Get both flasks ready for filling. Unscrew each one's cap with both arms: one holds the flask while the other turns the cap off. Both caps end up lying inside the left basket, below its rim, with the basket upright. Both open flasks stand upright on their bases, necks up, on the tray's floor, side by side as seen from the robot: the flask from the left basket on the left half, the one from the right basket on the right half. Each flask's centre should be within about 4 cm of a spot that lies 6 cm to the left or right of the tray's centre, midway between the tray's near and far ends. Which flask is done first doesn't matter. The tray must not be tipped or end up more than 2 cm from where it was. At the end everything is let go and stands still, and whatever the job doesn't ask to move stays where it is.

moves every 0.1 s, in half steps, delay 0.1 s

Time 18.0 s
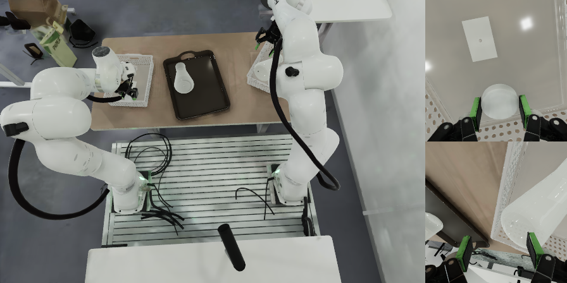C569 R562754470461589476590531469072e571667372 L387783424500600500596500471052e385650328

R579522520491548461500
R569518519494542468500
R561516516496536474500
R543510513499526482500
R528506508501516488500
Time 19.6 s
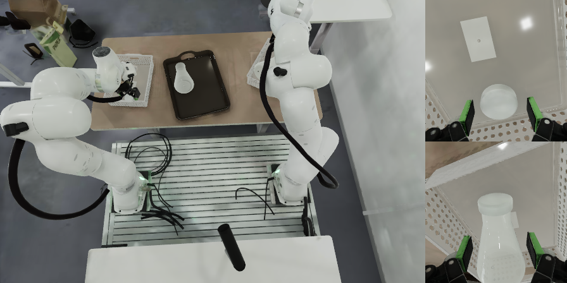C569 R584769476484597482572499431072e566673376 L388783424500600500596500471072e385650327

R500548506 L498444500
R500536504 L498426500
R498518502502500502460 L496404498
R498510502502500502460 L496396498
R500506502500500502460 L496404498
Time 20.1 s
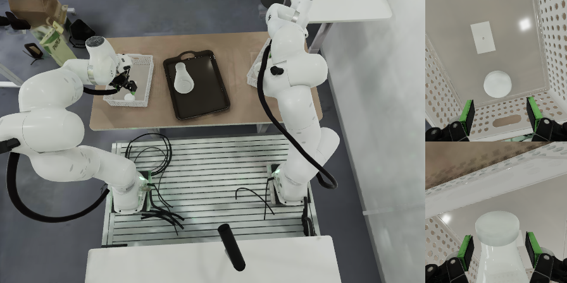C569 R584779477484597482572499431065e565676379 L388767424500600500596500471071e382650318

R498502502500500500460 L496418498
R498500502500500500460 L496446498
R498500500500500500460 L496462498
R500500500500500500460 L496482498
R502500500500500500460 L496492498
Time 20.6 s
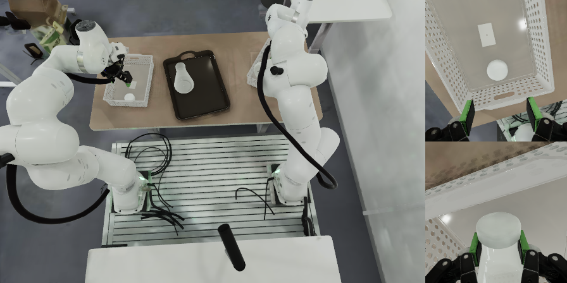C569 R584779477484597482572499431047e565676379 L388751424500600500596500471071e380650310

L496496500
L496496500
L496496500
L496496500
L496496500
L496498498
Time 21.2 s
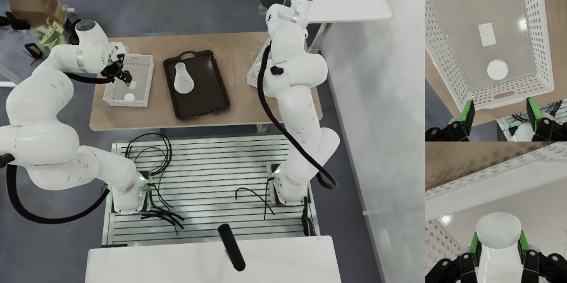C569 R584779477484597482572499431047e565676379 L388750424500600500596500471071e380650310

hold
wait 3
R498486500
R498470500
R498438500500498500490
R500418498
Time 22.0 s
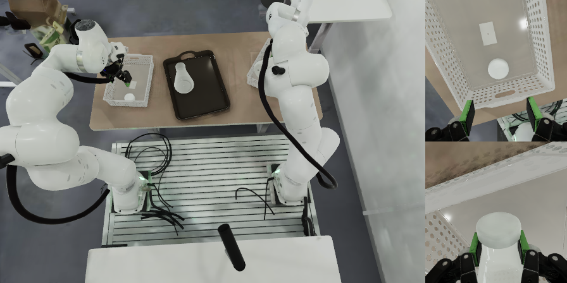C569 R584773477484597482573500432047e567674377 L388750424500600500596500471071e380650310

R492410495502486498490
R485416491504476498490
R473438488506460494490
R469456486508450495490
R463474485511444493490
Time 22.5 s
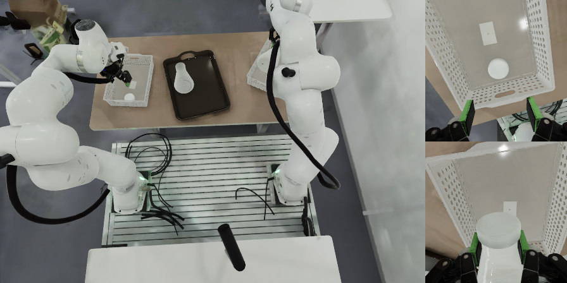C569 R580755476490598484587501451047e570667371 L388750424500600500596500471071e380650310

R459480485512440495490
R455482483514440497490 L512494503500506496500
R453484483514442499490 L524486506502514494500
R451486480516442501490 L551470512505528490500
R449488480516440501490 L569460515505540488500
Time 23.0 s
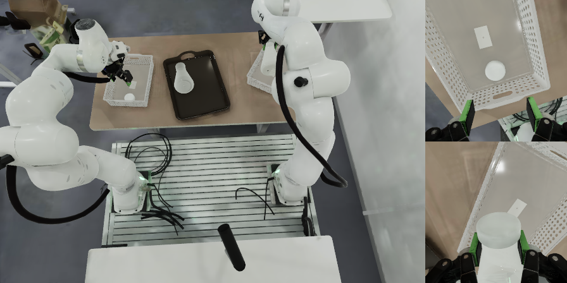C569 R567749473500600493600501505047e573659360 L391748425502600501593499463071e379650309

R443486480518440505490 L589450518507550484500
R441484478516442507490 L597444523511556483500
R439484478517444509490 L601442521513558481500
R435484477517442509490 L599442521515558483500
R429482477517442515490 L599444523517556483500
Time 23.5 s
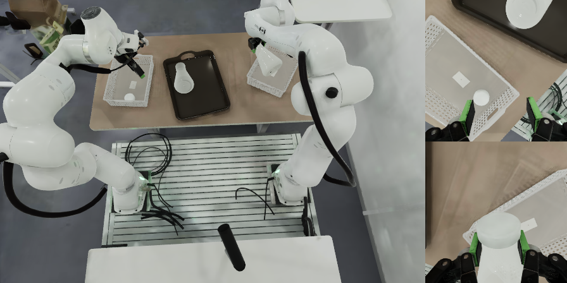C569 R549743467492599510578500562047e585653349 L417733430519598507559495420071e377651310

R427482477515444517490 L600444525519556485500
R423480477514444523490 L600444525521556485500
R416480472514446525490 L600444525521556485500
R414478472512448529490 L600444525525554488500
R410478472510448531490 L600444527527554488500
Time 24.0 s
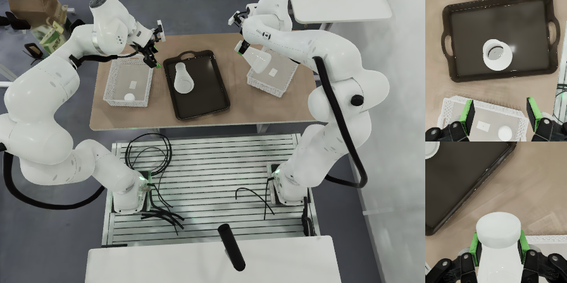C569 R530737461469594513541500591047e593651344 L440719435534593513515508401071e377650315

R404478471506448534490 L602444525529554488500
R402478471503448536490 L598444527529552488500
R398478471499450538490 L596456529529546490500
R396478473497452540490 L598468527529542492500
R404482475495458536490 L583494524523532494500
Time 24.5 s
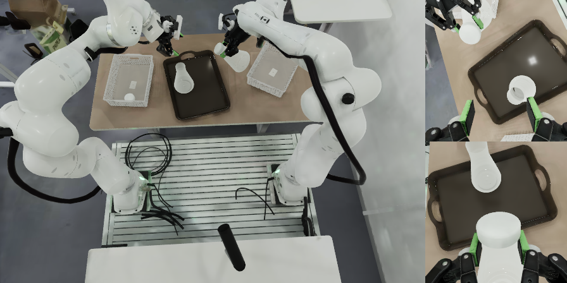C569 R504730452438579495493501600047e587652346 L466706440549586517471535411071e381650322

R417486480496464532490 L567508521515522493500
R443488486496474522490 L541520517506510496500
R462490493495484516490 L527522514
R484494499497494508490 L514512507
R496498500 L506502502
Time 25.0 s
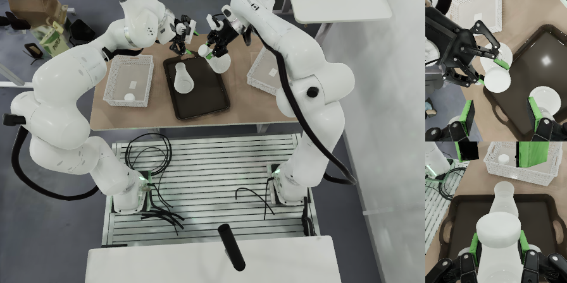C569 R488727447427564475468501595047e573656352 L479709444553583518461543419071e387650327

hold
hold
hold
hold
hold
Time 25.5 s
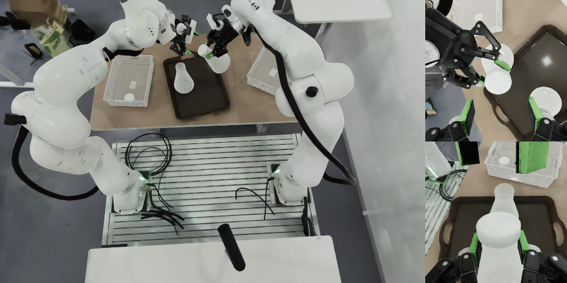C569 R488727447427563475468501595047e573656353 L479709444553582518461543419071e387650328

hold
hold
L506508502
L512516505
L521530510
